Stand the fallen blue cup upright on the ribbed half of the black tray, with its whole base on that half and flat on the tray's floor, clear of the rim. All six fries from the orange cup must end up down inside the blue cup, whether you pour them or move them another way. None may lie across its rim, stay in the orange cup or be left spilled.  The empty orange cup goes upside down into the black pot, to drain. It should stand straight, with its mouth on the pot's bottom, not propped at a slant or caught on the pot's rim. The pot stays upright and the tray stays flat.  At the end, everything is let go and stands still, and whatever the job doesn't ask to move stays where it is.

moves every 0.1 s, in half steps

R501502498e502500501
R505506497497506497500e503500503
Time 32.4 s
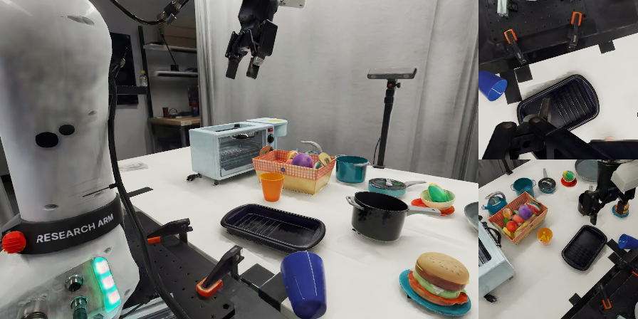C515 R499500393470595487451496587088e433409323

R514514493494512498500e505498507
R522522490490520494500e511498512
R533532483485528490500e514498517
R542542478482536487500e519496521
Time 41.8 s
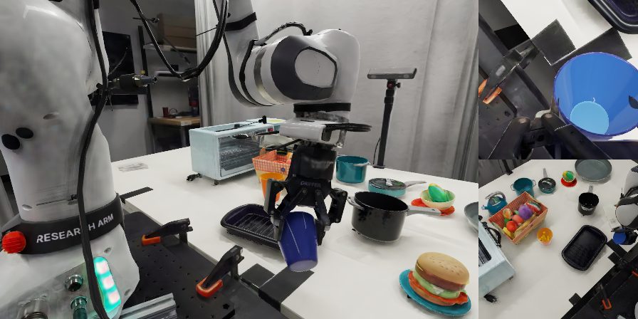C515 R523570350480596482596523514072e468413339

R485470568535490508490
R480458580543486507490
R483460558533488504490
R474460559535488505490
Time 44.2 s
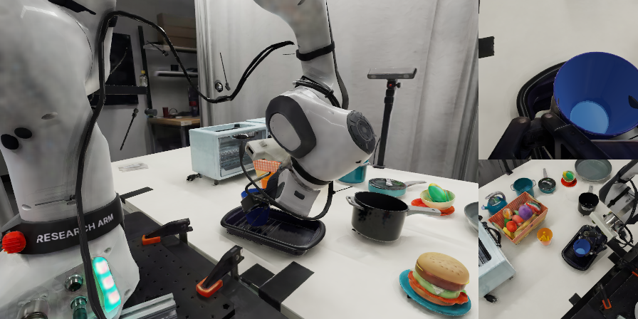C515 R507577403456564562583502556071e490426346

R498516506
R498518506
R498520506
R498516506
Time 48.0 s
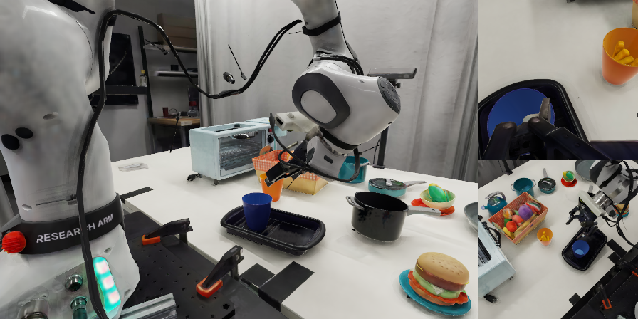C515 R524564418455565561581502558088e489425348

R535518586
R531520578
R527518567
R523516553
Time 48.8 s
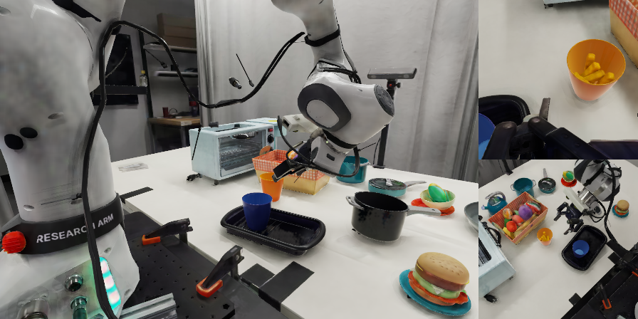C515 R529567431455565562582501558088e495431352

R510508532
R510508529
R510508529
R508508525
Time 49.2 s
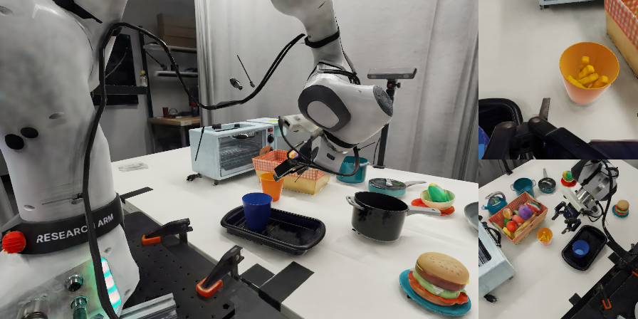C515 R530567434455565562582501558088e496433353

R505508519
R503506515
R503506513
R501506511
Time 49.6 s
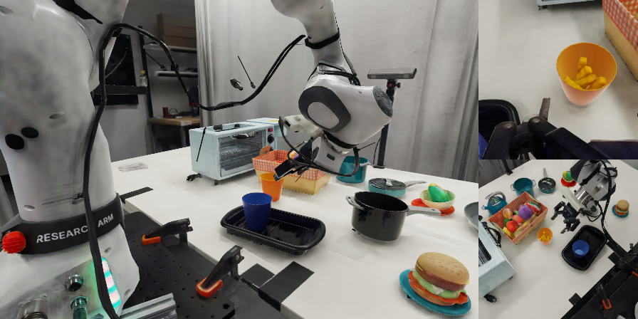C515 R531568435456565562582501558088e496433354

R501504511
R501504508
R502504504
hold
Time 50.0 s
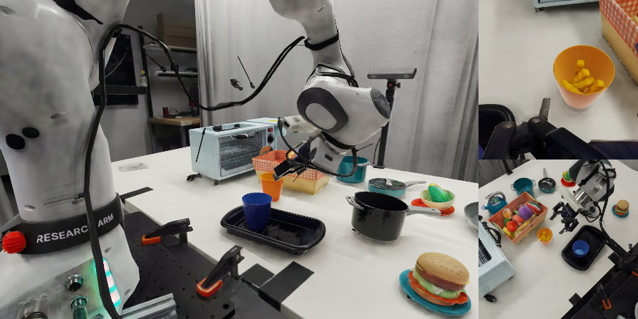C515 R531568437456564563582501557088e496434355

R503502497
R503500497
hold
hold
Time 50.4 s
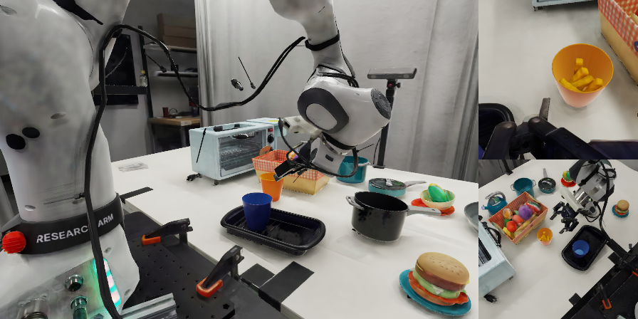C515 R531568437457564563583501556088e496434355

hold
hold
R487514513
R474532525
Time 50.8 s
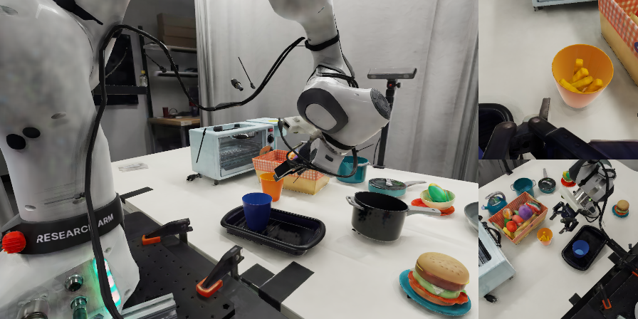C515 R531569437457564563582500557088e497434355

R462550539
R455562551
R459558552
R467550548
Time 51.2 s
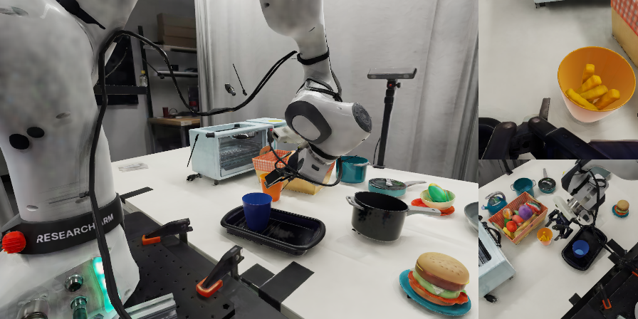C515 R524577443456564562582501557088e498438360

R479538540
R487530534
R495518525
R499510517
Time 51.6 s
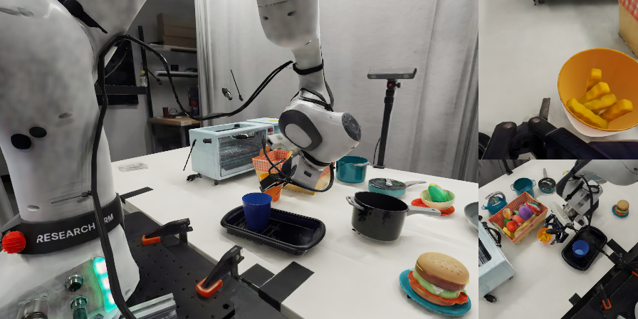C515 R521581447456564562582501557088e500442362

R501502511
R502498510
R502498507501500498460
R500498503500500500460
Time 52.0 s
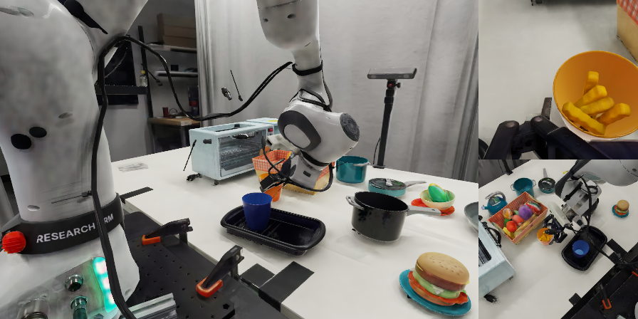C515 R521582449456565563582500557080e500442363

R501498498502500501460
R501500496502500501460
R501500496500500500460
R500500497500500500460
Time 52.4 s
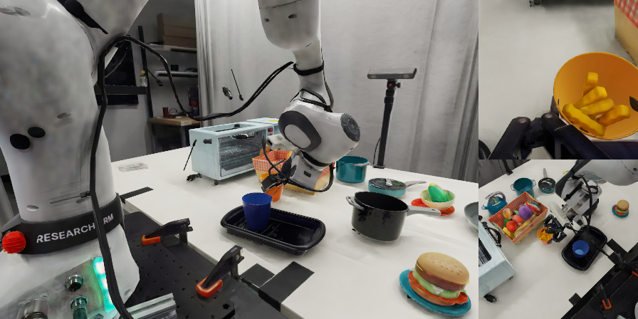C515 R522581449457564563582500557072e501442362

R497500497500498500460
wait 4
R497474497
R495448496500494500490
R491442489504480495490
R485438480506468492490
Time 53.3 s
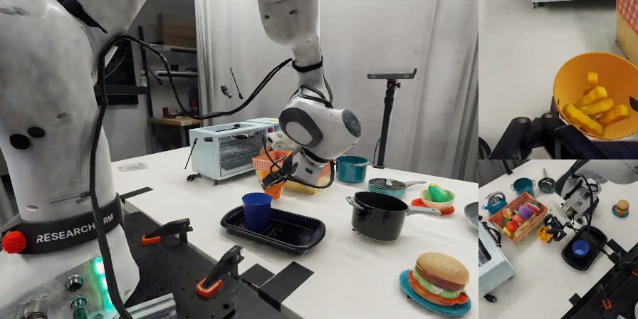C515 R522580449456564562580498559072e500442362

R479446472508458491490
R477456471508456491490
R484468476507466495490
R487474478507470495490
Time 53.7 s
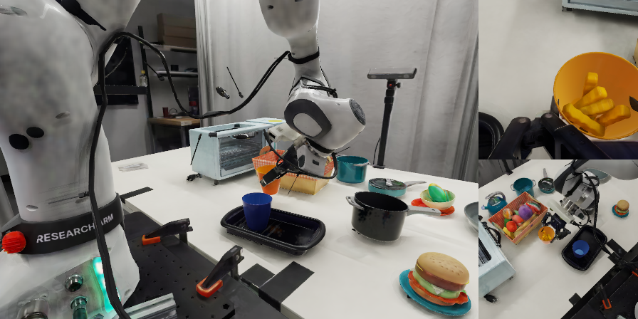C515 R519575446448565555567492574072e499439360

R488476480507470495490
R488476477508468494490
R491476477508466494490
R491474477508464494490
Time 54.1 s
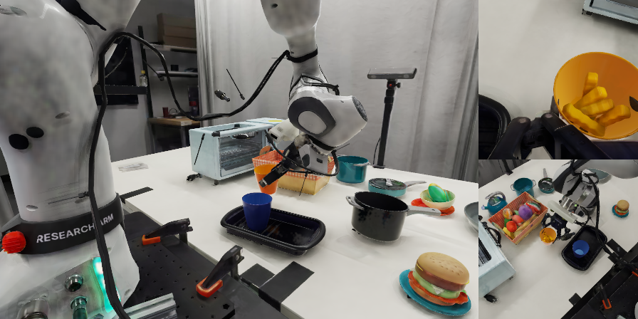C515 R517573444442566548552485584072e499439360

R494476479505472497490
R497480485503482497490
R500482487500490500490
R499484489
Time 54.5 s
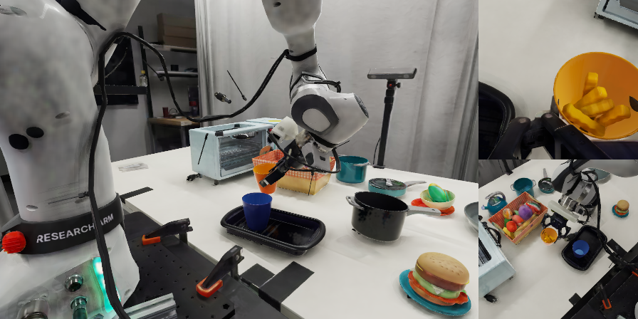C515 R516573443440566544545483588072e499439360

R499484489
R501484490
R502486491
R501488496
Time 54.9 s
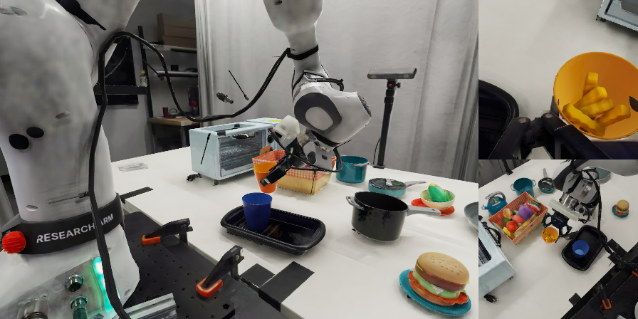C515 R517571442438565543544483588071e499438360

R498494499
R496498502
R497502500
R496504499
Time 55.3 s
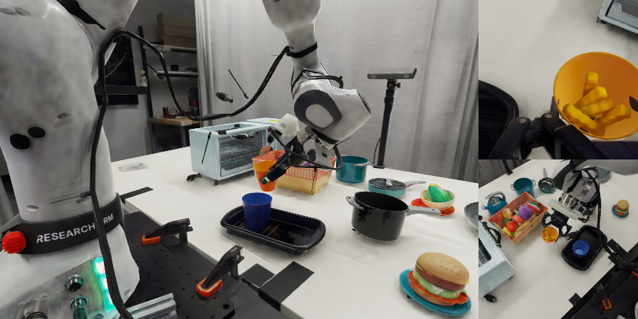C515 R516570442438566543543483589071e498438360

R500502497
hold
hold
hold
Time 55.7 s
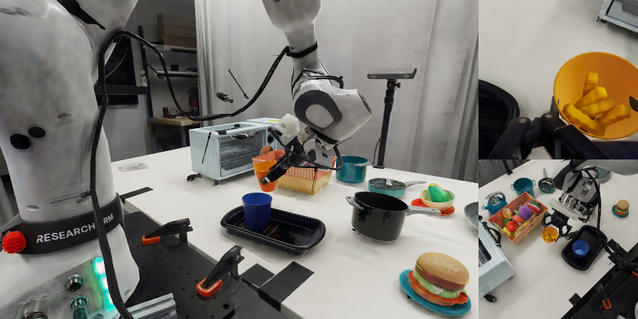C515 R516570442438566542543483589071e498438360

hold
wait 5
R497496495508488494490
R491494489516474487490
R487490484521462481490
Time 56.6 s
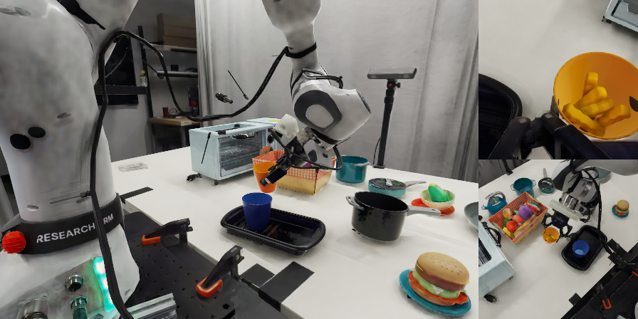C515 R516571441438567541540482590071e498438360

R483484483526456478490
R481480482528452476490
R480478481529452477490
R478480479529450477490
